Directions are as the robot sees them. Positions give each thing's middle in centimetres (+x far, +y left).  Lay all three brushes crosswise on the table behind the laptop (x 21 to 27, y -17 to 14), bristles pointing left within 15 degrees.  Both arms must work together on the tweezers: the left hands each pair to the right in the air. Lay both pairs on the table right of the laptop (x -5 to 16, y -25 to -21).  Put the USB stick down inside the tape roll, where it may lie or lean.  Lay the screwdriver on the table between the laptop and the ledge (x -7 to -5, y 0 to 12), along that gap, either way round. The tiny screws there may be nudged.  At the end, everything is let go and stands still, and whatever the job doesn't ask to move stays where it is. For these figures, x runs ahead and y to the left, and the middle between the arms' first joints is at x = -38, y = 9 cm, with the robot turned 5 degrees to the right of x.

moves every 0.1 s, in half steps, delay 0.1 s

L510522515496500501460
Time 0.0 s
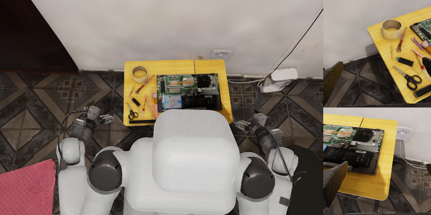C573 R593771329483558580598501521101e576734183 L432768337525558578594504467101e427726190

L519542530492502503460
L530550538490504502460e444526549
L529554539489502503460e440524556
L530554538487502502460
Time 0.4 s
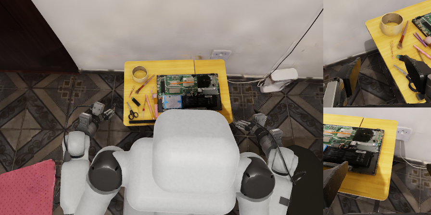C573 R593771329483558580598501521101e576734183 L435776342523563574594505466052e420731196

L530552538489504500472
L529554542490504502488
L527556541489502503500e450522571
L520532525493502501500e451500547
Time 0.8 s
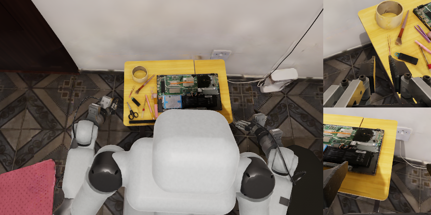C573 R593771329483558580598501521101e576734183 L440787350523570568594503465019e412737208

L520536522492504503500
L521550532489502503500
L527558538487502504500
L519538521492502503500
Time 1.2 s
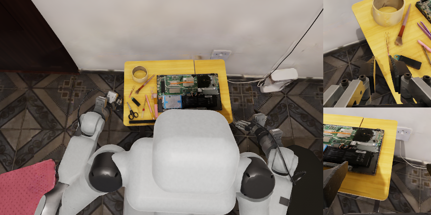C573 R593771329483558580598501521101e576734183 L444795357522575563593502464018e399735222

L519536521493504501500
L519542527492502503500e464494574
L516542530492502503500e465492578
L516534524493502501500
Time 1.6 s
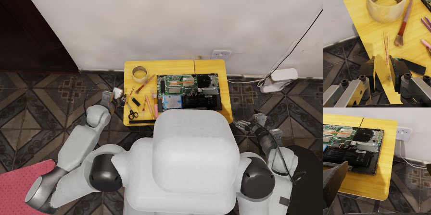C573 R593771329483558580598501521101e576734183 L448803362522578558593501463018e391734236

L509522514
L509516511496500501500e483488537
L507518513e478482545
L504516513497502503500
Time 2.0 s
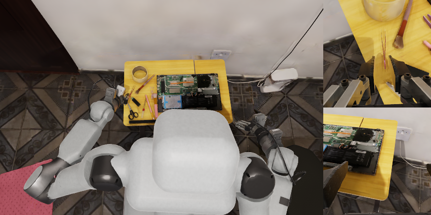C573 R593771329483558580598501521101e576734183 L450808365521581555593501463018e389734244

L506516508
L506512508e488488530
L504510507497500500500e482480536
L501512507
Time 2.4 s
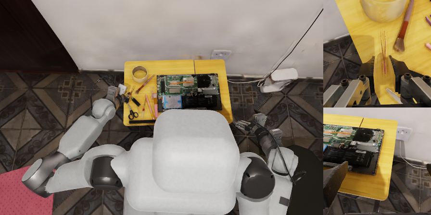C573 R593771329483558580598501521101e576734183 L452810367521581554593500462018e387732250

L503510508497502503500
L503510503e488484527
L501502504e485480521
hold
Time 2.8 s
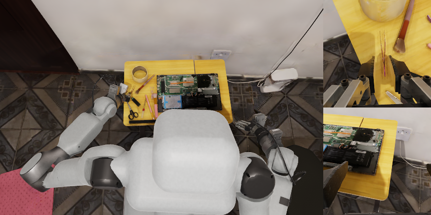C573 R593771329483558580598501521101e576734183 L452812368521583552592501462018e385730255

hold
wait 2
L503506500
L504510499
L507512499e490484518
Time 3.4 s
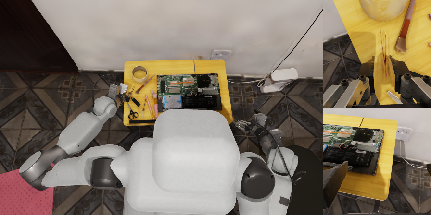C573 R593771329483558580598501521101e576734183 L452813368521583552592501461018e384729256

L506510500e485476524
L501512499
L506514497
L504514499
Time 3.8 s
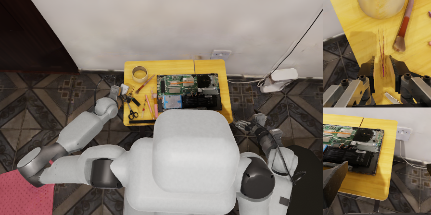C573 R593771329483558580598501521101e576734183 L453815368521583552592501462018e383727259

L503512500e492484520
L501512501e487478524
L497514500
L501514499
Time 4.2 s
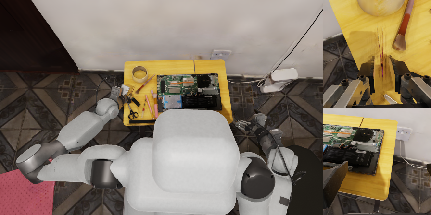C573 R593771329483558580598501521101e576734183 L454817368521583552592501462018e382726262

L500512500
L503510500e496490513
L503508500e493486516
L499506499
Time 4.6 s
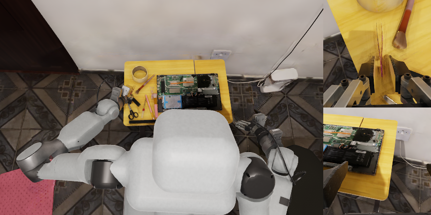C573 R593771329483558580598501521101e576734183 L454820368521583552592501462018e382725264

L500506500
L500508500
L499510499
L499512496e496492510
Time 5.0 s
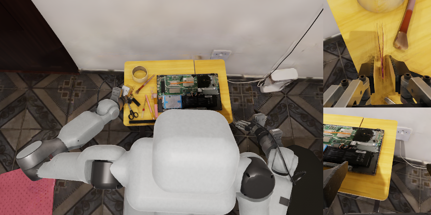C573 R593771329483558580598501521101e576734183 L454820369521582553592501462018e382725265

L499514493e496490513
L500500500500500500500
hold
hold
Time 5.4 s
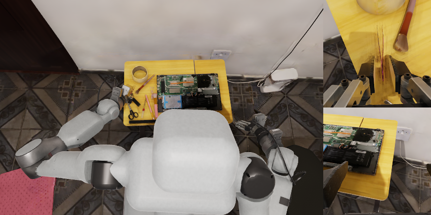C573 R593771329483558580598501521101e576734183 L454820369521582553592501462018e381723266

hold
hold
L500502500500500500481
L500502500500500500481
L501500499500500500491
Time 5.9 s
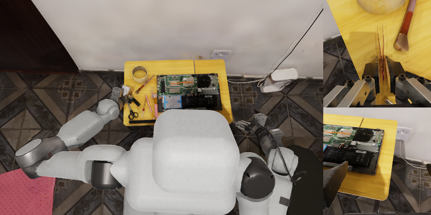C573 R593771329483558580598501521101e576734183 L454820369521582553592501462007e381723266

hold
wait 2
L501490501
L500482500
L500460503
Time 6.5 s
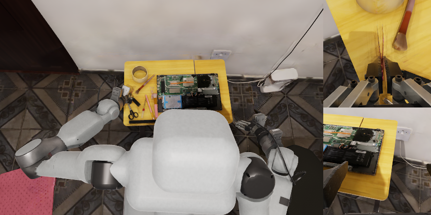C573 R593771329483558580598501521101e576734183 L454819369521582553592501462004e381723266

L500442503
L501436504
L501440507
L501464507e489474509
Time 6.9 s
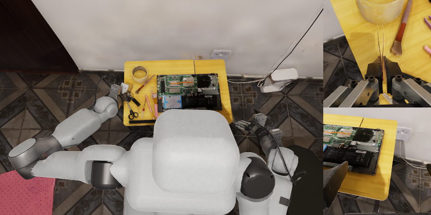C573 R593771329483558580598501521101e576734183 L454810368521582553592501462004e378718266

L500484506e494484509
hold
hold
hold
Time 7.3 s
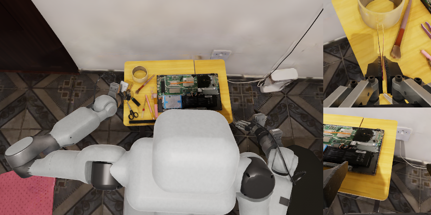C573 R593771329483558580598501521101e577734183 L454807369521582553592501462004e377715267

hold
R485506510499490499460 L516484501500510500497
R468512519497482494460 L531472500500520500497
R452516529496472493460e596490525 L547468501501530501497
R441520532494466494460e618490540 L558472498500534500497
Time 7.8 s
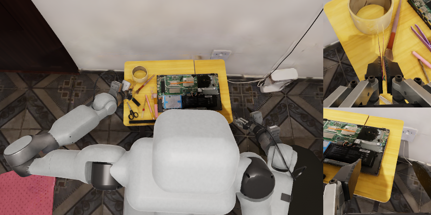C573 R588772332477559577596498529065e584734186 L458803368526582551588501452004e377714269

R441524534494464492468 L568480499500534500497
R441524534494466492481 L571490502500536500497e510506544
R462514522496478496494 L547498501500522500497e506496537
R462514522497478497500e571490553 L540500502501522501497
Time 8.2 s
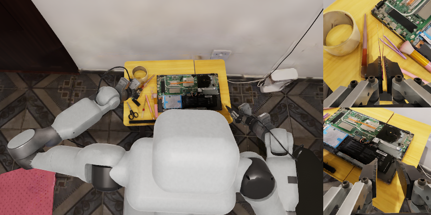C573 R577776338463564568586495551028e605734197 L472800367538582542574501432004e379715275

R451520530496470493500e591486576 L561502498500532500497
R463514523497478494500 L545500502500520500497
R463514523497478494500 L544498504500520500497
R451520527494470494500 L559500497499530501497e519502555
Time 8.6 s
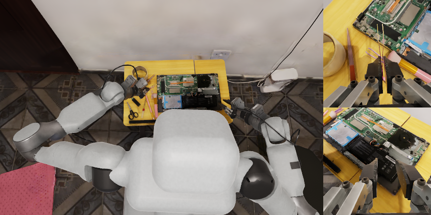C573 R569779343455566559576494565027e619732209 L482800367545582535560501420004e381717281

R465512524497478494500e561482577 L545498502500522500497e515494548
R465516524497478494500e557476582 L544498504501524501497
R449522526494470492500 L558500498500530503497
R465514524497478494500 L548496502500522500497
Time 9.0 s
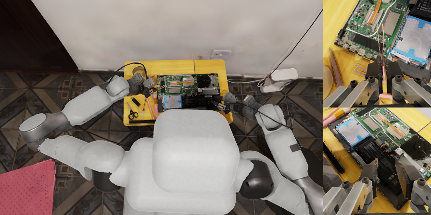C573 R559782347447570548562493578027e630730226 L492800366551582525543501410004e385717291

R465512527497478494500 L544498504500522500497
R451520530496470493500e518504610 L557500502500530500497e533492563
R466510529497478494500e513498583 L550496501500522500497e526486554
R466514529496478493500 L541498504500522503497
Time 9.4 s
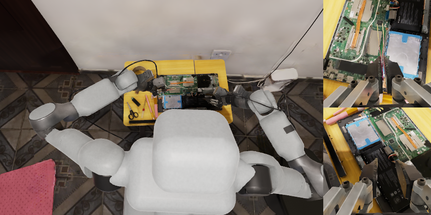C573 R550785352442574536546493589027e634730245 L504799365555582515525501403004e391718301

R452520532494470492500 L557498500500530503497
R463510529499480496500 L545494505503520500497
R465510530499478496500 L531496505500514500497
R455518529496470493500 L530500501499518501497
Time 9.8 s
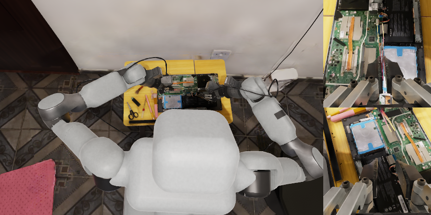C573 R543788357441577523529494595027e632734261 L513798365556582506509501400004e397717310

R462510530499480496500 L530496504500514500497e524484535
R472510526499484496500 L509500506e509482520
R472514520496482496500 L496504504
R470510521497484497500
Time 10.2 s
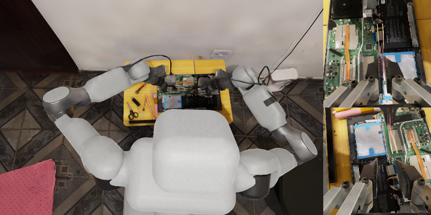C573 R535791361441580512513495599027e627736276 L517798365556583501502500400004e401715315

R480508520499488496500e488486552
R489506511500492497500e499482535
R490504510500492497500 Le499482510
R490506507497492497500 Le499480510
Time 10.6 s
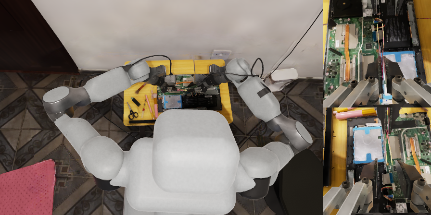C573 R531792364442581506505496600027e624735285 L517798365557582501502500400004e401715316

R486504509499494499500 L496502501
R489504509499494499500
R490504507499494499500e499482527
R490504510499494499500e502478527
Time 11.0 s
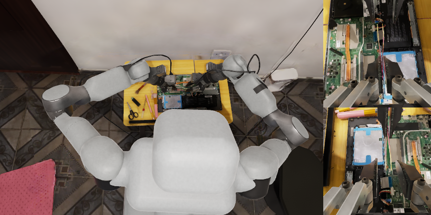C573 R528793365442581502500497600027e621735289 L517798365556583501502501400004e401713317

R497506506500494497500 Le499478510
R497502503 Le499480510
hold
hold
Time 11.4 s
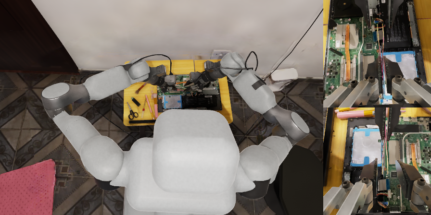C573 R527794366443582500497498600027e621732293 L517798365556583501502501400004e401711318

hold
hold
hold
hold
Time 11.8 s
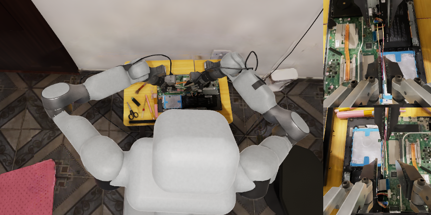C573 R528794366443582500497498600027e621732293 L517798365556583501502500400004e401711318

hold
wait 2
R493510499
R487518499
R490514496
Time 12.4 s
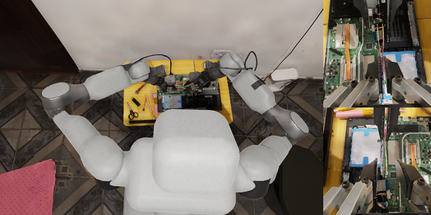C573 R527795366443582500497497600027e621732293 L517798365556583501502500400004e401710318

R494512497
R494512500e503492506
R491514497e503490508
R496512499
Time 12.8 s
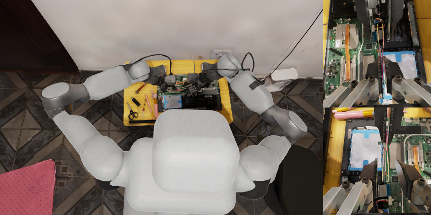C573 R525797366443582500496497600027e620733294 L517798365556583501502500400004e401710318

R497508500
R494508500
R494512500
R496510499
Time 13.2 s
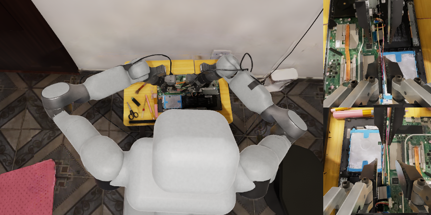C573 R524799366443582500496497600027e620732295 L517798365556583501502500400004e401710318

R500506497500500500473
R500502500500500500473e506492503
R500502500500502500485e506492503
R503500500500502500492
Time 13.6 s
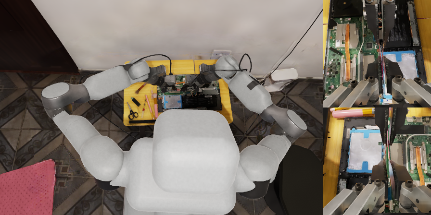C573 R523800366443582500496497600009e620732295 L517798365556583501502500400004e400710318

R503500500500500500492
R503500500500500500492
hold
hold
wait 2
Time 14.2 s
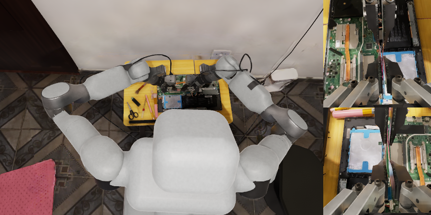C573 R523800366443582500497497600009e620732295 L517798365556583501502500400004e401710318

L500500500500500500526
L500500500500500500526
L500500500500500500520
L500500500500500500505
hold
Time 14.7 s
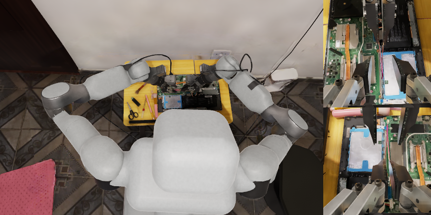C573 R524800366443582500497497600009e621732295 L517798365556583501502500400028e400710318

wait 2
R514500500 L484494499
R533500501500502500492 L467486499501502501500
R551502505499512499492 L449486500504508504500
R554502505499518499492 L443488495504514507500
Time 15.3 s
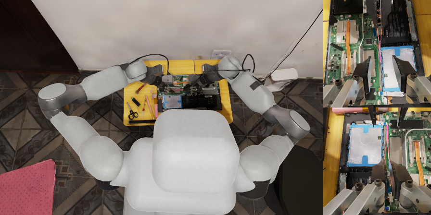C573 R528800366443582501499497600009e622731293 L512796365556583501500501400028e398708316

R551504502499526501492 L435500492503522511500
R547504504500532503492 L435506492504528516500
R547506501500536500492 L432514495507530518500
R542504502500536500492 L433514494506532517500
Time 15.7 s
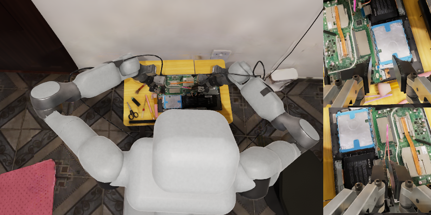C573 R539801369445582513520498598009e628730283 L499796363547588495482504402028e395702316

R541504501499536501492 L431514491506532517500
R542506502499536501492 L431514494507530518500
R544504501500536500492 L432514492506532517500
R544504501500536500492 L433514491506532517500e497494497
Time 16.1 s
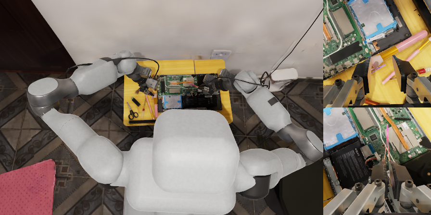C573 R548802371451582528546498589009e632730272 L485799361534593489458505409028e394697317

R542504502501536501492 L432514492507532518500e496498496
R542504502501536501492e519482463 L438514489506532517500
R544506501499536501492e531458480 L439522488507532515500
R547508501499534499492 L438528489507530515500
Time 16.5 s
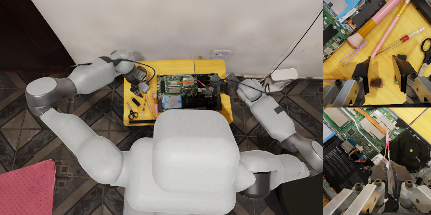C573 R558803373460582542570498572009e635729263 L471802359518598488437502423028e394696316

R542506502499534499492 L446532486506526511500
R541506501499536501492e511484483 L457532489506522508500
R544506501500536500492 L476520490503512506500
R541508501500536500492 L496508490
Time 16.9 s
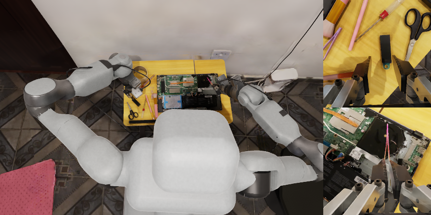C573 R568804375473582551587498550009e638725260 L461808358508599491424500435028e393695315

R540506502500536500492 L501502496
R541508504499536501492e501498493 L500502497
R542520505500536503492e504494501 L500502497
R548528505501534499492
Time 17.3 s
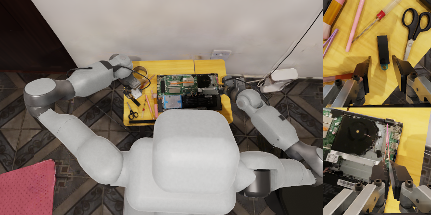C573 R578806376488582556597498524009e637727256 L461808358508599491424500435028e393695315

R538546501499528499492
R530554501499522501492
R521552501499516501492e494506511
R513548498499508501492e502496516
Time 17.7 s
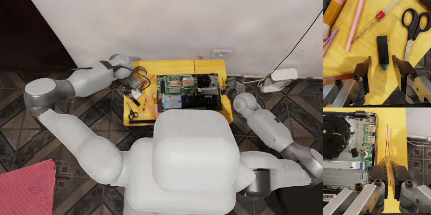C573 R585815377499582558600498505009e634731256 L461808358508599491423500436028e393695315

R506532500
R506522500
R500508500500500500514
R500502500500500500512e503494506
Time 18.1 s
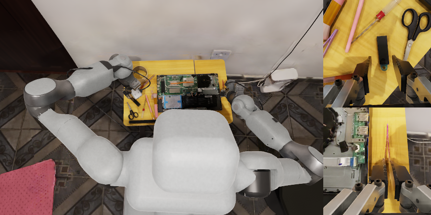C573 R587821377500582557600498503010e634731258 L461808358508599491423500436028e393695315

R500500500500500500509
hold
hold
hold
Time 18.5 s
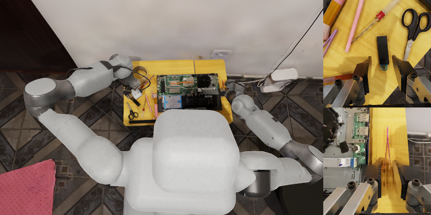C573 R586821377500582557600498503019e635730259 L461808358508599490423500436028e393695315

hold
R501494499
R501486499
R499468499
R497456497
R497452492e523460503
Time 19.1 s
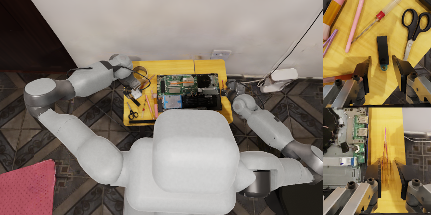C573 R587817376500582557600498503019e636728258 L461808358508599490423500436028e393695315

R496458487e523458503
R497464489
R493472493
R496478493
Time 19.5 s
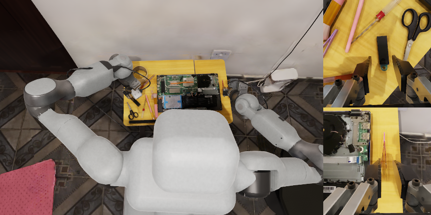C573 R587810374500582557600498503019e640722258 L461808358508599490423500436028e393695315

R497484492
R497486492e510476504
R499486493e511474506
R497486494
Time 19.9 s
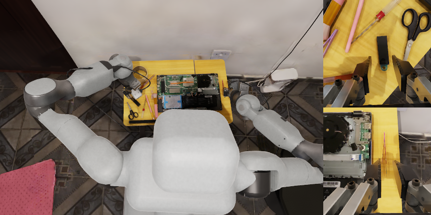C573 R587807372500582557600498503019e641718257 L461808358508599490423500436028e393695315

R497486494
R497488494
R499492499
R497496500
